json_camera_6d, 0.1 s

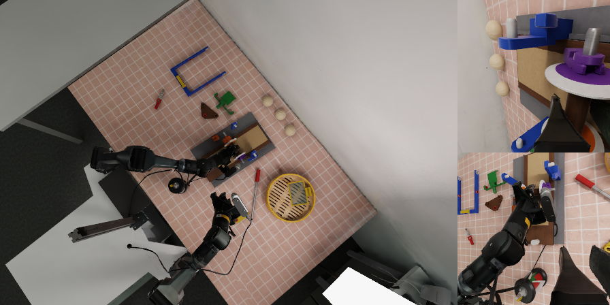R -13 174 1117, 8 -42 90, 50 80 33, 26. L 28 -11 1358, 61 -35 71, -55 46 70, 36. Camera 1400, 0 -14 -99
{"right": {"position": [-0.013, 0.174, 1.117], "rotation": [0.860, -0.429, -0.275, 0.503, 0.800, 0.327], "gripper": 0.026}, "left": {"position": [0.028, -0.011, 1.358], "rotation": [0.573, 0.815, -0.087, -0.550, 0.461, 0.696], "gripper": 0.036}}

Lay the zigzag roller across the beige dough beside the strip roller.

{"right": {"position": [-0.013, 0.174, 1.117], "rotation": [0.861, -0.429, -0.273, 0.503, 0.800, 0.326], "gripper": 0.027}, "left": {"position": [0.013, -0.004, 1.344], "rotation": [0.580, 0.810, -0.093, -0.548, 0.471, 0.691], "gripper": 0.034}}
